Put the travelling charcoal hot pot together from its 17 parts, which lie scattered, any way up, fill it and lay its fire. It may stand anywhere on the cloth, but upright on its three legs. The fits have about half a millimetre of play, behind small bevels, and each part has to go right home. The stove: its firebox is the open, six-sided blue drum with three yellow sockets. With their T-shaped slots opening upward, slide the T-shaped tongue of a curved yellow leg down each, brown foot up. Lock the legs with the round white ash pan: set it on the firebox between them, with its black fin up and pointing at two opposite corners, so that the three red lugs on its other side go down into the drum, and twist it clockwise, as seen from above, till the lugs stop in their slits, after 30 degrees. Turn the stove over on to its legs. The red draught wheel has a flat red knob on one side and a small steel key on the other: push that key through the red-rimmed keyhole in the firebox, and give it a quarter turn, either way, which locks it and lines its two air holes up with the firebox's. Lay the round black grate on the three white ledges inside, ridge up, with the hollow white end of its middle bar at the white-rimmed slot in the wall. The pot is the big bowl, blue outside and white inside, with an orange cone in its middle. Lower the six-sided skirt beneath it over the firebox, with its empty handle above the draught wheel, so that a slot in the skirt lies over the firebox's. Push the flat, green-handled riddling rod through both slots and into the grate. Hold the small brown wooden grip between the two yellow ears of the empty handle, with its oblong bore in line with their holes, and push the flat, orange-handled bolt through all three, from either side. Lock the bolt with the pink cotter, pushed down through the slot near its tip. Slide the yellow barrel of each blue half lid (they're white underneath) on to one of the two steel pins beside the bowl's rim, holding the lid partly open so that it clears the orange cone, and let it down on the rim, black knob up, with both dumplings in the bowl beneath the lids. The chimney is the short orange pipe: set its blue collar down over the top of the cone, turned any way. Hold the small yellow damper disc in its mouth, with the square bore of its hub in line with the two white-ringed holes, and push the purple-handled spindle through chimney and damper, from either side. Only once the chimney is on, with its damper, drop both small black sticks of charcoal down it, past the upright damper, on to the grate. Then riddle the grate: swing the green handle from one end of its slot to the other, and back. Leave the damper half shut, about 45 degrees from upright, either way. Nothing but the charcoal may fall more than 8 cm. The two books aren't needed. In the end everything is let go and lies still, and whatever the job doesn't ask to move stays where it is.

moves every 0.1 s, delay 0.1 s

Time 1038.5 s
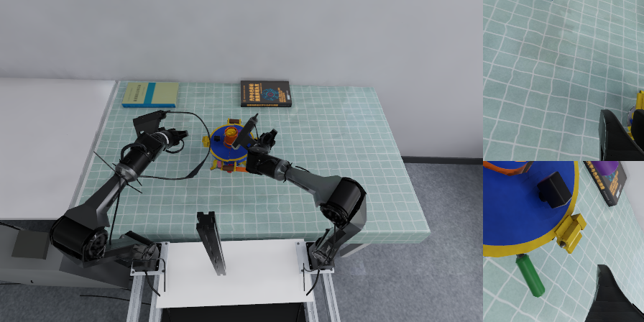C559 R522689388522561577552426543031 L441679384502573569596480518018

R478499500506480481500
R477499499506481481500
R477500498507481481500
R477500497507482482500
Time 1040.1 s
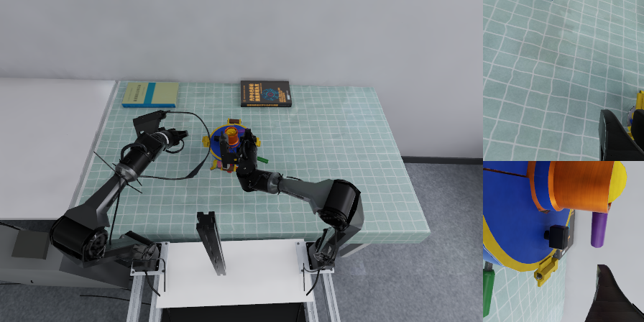C559 R506681387503536593494407536031 L441679384502573569596480518018

R494510498499497497500
R494509498499497497500
R495509497499497497500
R495509497498497497500
R495509497498497498500
R494509498499497498500
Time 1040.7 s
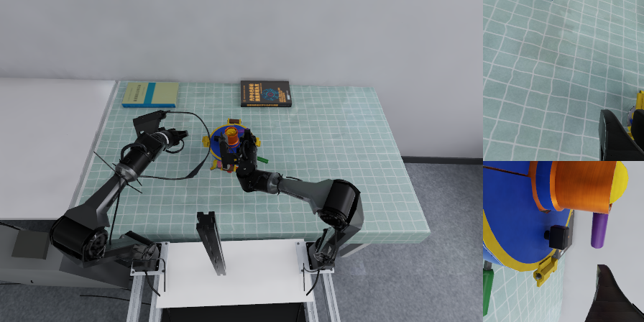C559 R506682387503536593492407536031 L441679384502573569596480518018

R495509498499498498500
R495509498
R495509497
R495508497
R496508498
R496508498
R496508498
R496508498
R496508498
R496508498
R497507498
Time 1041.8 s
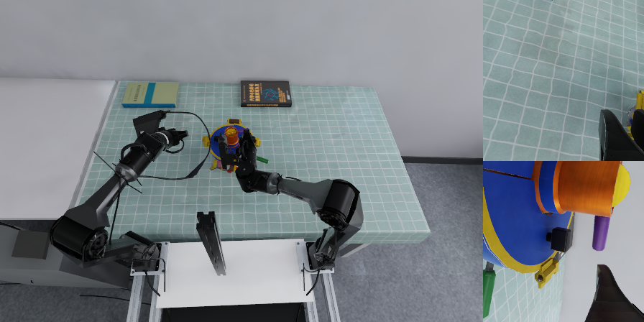C559 R505682387503536593491407536031 L441679384502573569596480518018

R498505499
R499503499
R499502500
hold
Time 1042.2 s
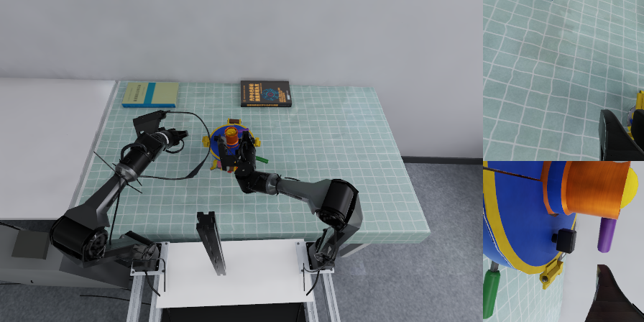C559 R505684387502536593490407537031 L441679384502573569596480518018

hold
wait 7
R501501503
R501502507
R501505513
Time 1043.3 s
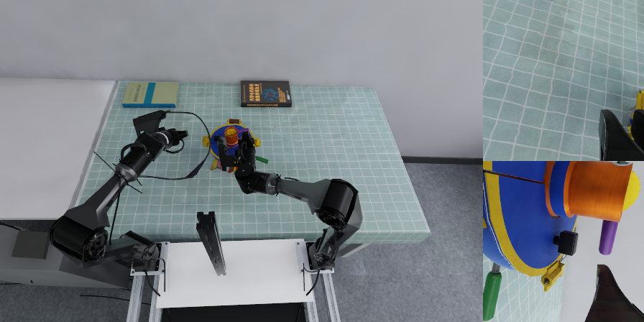C559 R505684387502537593490408537031 L441679384502573569596480518018

R501506519500501501500
R500506522
R499504521
R499501517
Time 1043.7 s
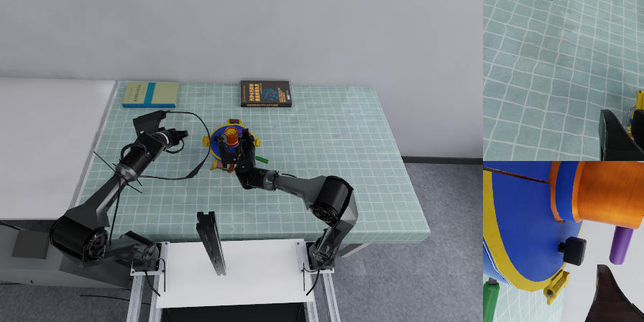C559 R505688392502537593489408537031 L441679384502573569596480518018

R499500514
R499499513
R500498512
R500498510
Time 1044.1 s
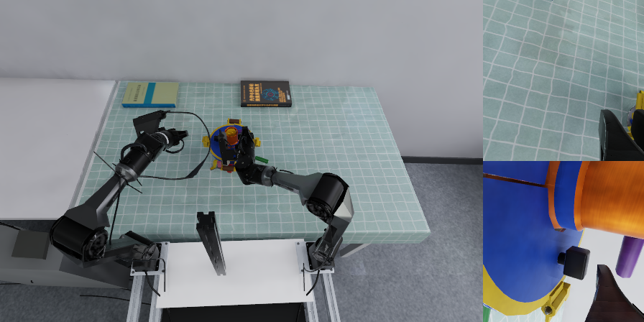C559 R505689396502538593490408538031 L441679384502573569596480518018

R500498510
R500498510
R500497509
R500497507
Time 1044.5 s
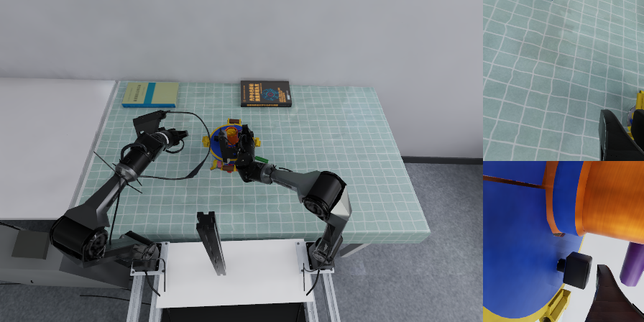C559 R505690399502538593490408538031 L441679384502573569596480518018

R500496506
R500496505
R500495504
R500495503
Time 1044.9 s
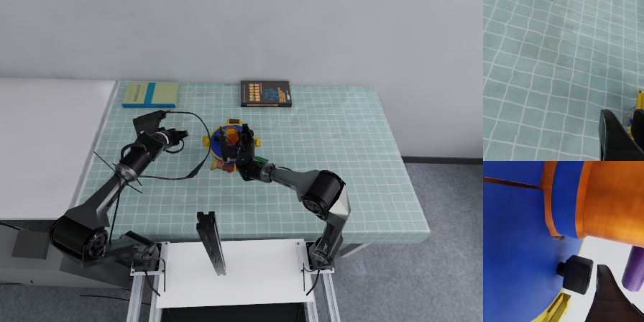C559 R505691400502538593490408538031 L441679384502573569596480518018

R500495502
R500495502
R500495503
R500495503
R500495502
R500495502
R501495502
R500495502
R500495502
R501495502
R500495502
R500495502
R500496502
R500495502
R500495502
R500495502
R500495502
R500495502
R501497502
R501498502
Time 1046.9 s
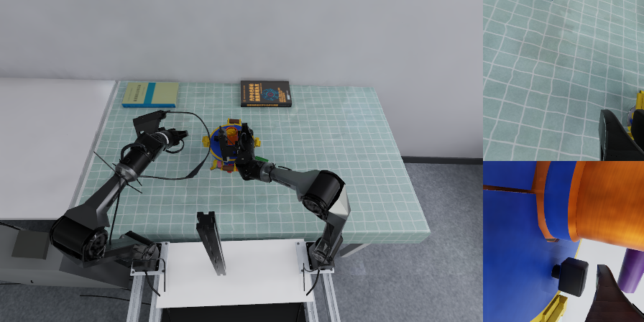C559 R504690400502537593490408537031 L441679384502573569596480518018

R501499501
hold
hold
hold
hold
R501499500
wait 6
R501499500500500500469
R501499500500500500469
R500499500500500500484
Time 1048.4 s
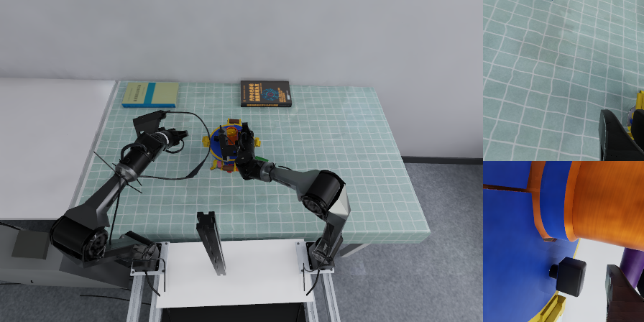C559 R505690400502537593491408537015 L441679384502573569596480518018

R500499500500500500487
R500499500500500500487
R500499500500500500487
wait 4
R500500500499500500490
R501500500497500500490
R501500500493500498490
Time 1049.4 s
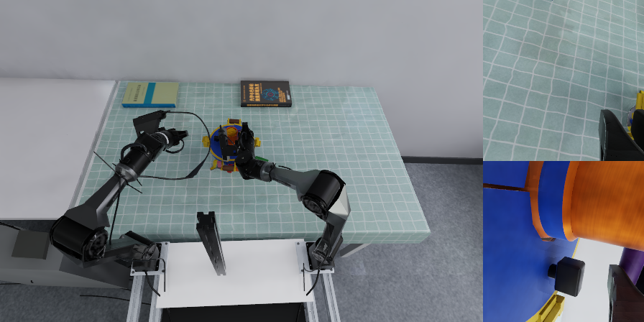C559 R505690400502537593490408537013 L441679384502573569596480518018

R500501500490500498490
R500501499487500497490
R500500499485500496490
R500500499484499496490
